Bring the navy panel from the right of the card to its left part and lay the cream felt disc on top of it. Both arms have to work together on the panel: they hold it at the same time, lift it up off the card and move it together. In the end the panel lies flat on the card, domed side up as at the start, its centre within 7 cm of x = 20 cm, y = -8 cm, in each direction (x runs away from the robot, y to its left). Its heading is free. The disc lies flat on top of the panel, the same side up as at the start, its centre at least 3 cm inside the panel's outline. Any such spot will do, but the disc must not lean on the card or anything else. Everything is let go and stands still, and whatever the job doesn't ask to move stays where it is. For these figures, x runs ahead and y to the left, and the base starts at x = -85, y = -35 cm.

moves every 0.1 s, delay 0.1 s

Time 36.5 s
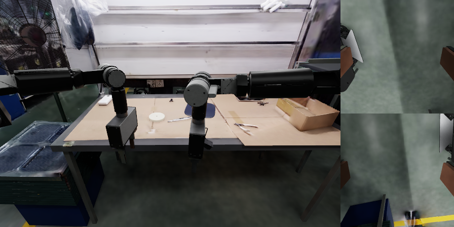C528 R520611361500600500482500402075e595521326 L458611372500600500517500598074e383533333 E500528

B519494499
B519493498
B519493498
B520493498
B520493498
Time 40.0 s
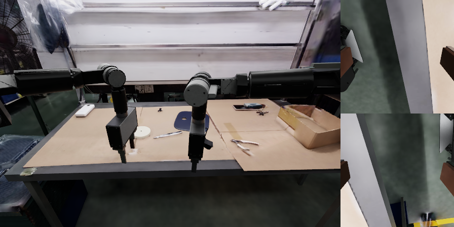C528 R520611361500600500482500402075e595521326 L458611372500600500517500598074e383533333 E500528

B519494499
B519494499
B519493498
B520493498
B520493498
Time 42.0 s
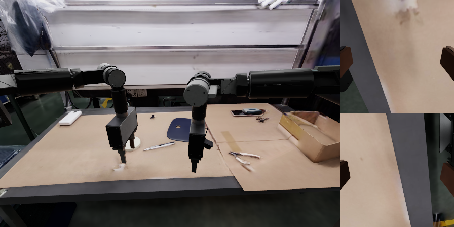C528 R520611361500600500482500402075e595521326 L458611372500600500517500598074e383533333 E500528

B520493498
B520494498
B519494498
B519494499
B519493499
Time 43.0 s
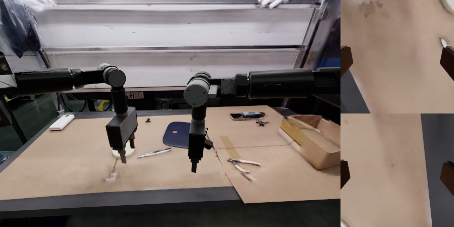C528 R520611361500600500482500402075e595521326 L458611372500600500517500598074e383533333 E500528

B520493498
B520494498
B519494499
B519494499
B519493498
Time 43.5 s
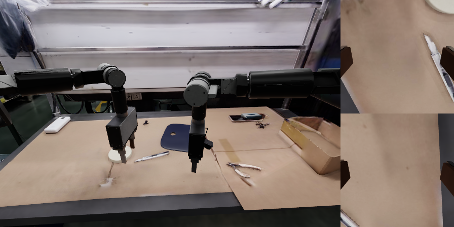C528 R520611361500600500482500402075e595521326 L458611372500600500517500598074e384533333 E500528

B519493498
B520493498
B520493498
B520493498
B520493498
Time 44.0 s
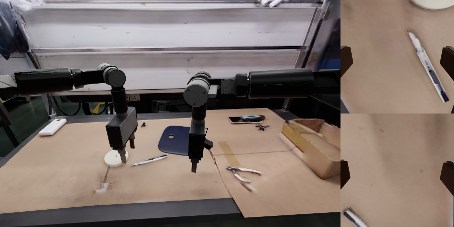C528 R520611361500600500482500402075e595521326 L458611372500600500517500598074e383533333 E500528

B520493499
B520494499
B520494498
B520494498
B519493498
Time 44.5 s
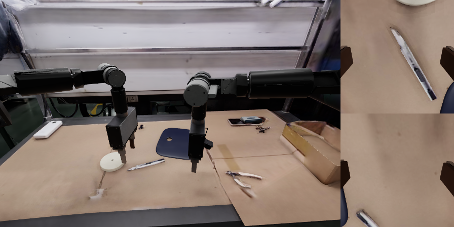C528 R520611361500600500482500402075e595521326 L458611372500600500517500598074e383533333 E500528

B519493498
B519493498
B520493498
B520493498
B520493499
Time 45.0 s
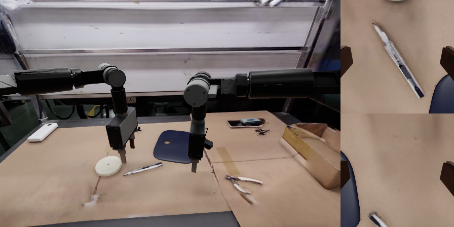C528 R520611361500600500482500402075e595521326 L458611372500600500517500598074e383533333 E500528

B520494499
B520494499
B520494498
B520493498
B519493498
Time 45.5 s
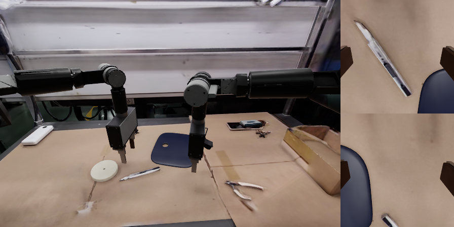C528 R520611361500600500482500402075e595521326 L458611372500600500517500598074e383533333 E500528

B519493498
B519493498
B519493498
B520493498
B520494498
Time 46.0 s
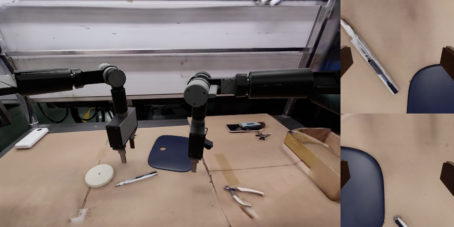C528 R520611361500600500482500402075e595521326 L458611372500600500517500598074e383533333 E500528

B520494499
B520494499
B520493498
B520493498
B520493498
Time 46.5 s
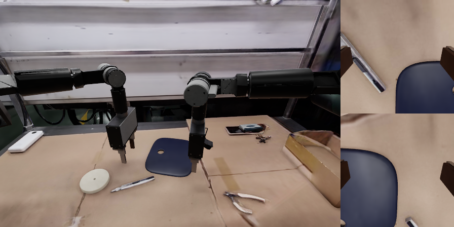C528 R520611361500600500482500402075e595521326 L458611372500600500517500598074e383533333 E500528

B520493498
B519493499
B519493498
B519494498
B520494498
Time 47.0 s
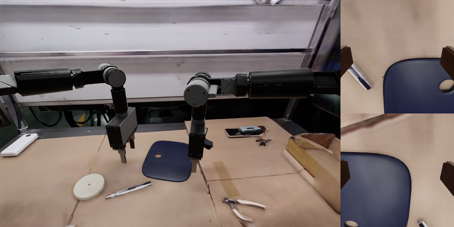C528 R520611361500600500482500402075e595521326 L458611372500600500517500598074e383533333 E500528

B520494498
B520493498
B520493499
B520493498
B520493498
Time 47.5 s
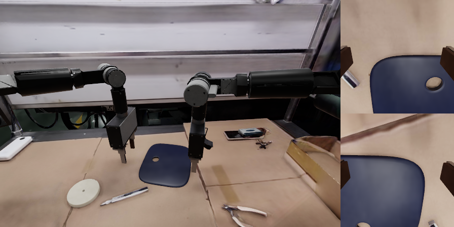C528 R520611361500600500482500402075e595521326 L458611372500600500517500598074e383533333 E500528

B520493498
B519493498
B519494499
B519494499
B520494498
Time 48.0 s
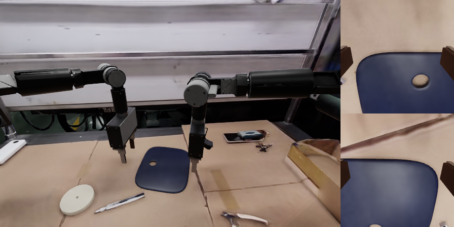C528 R520611361500600500482500402075e595521326 L458611372500600500517500598074e384533333 E500528

B520493498
B520493498
B520493498
B520493499
B520493498
